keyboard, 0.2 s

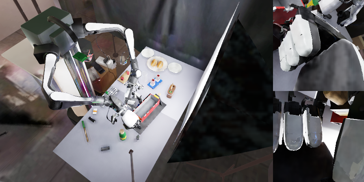R -32 1096 483, 30 88 36, -77 0 64, 33, tips 33 99 73, 35 40 78, 22 74 4, 40 70 -7, 51 71 -24. L 16 1101 616, 41 84 -35, -64 -1 -77, 39, tips 34 -101 84, 36 -35 86, 20 -70 21, 33 -71 6, 48 -69 -7. Camera 1161, 0 83 56, 100 0 0

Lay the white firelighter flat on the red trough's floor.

R> f1 w1 z7 L> z4
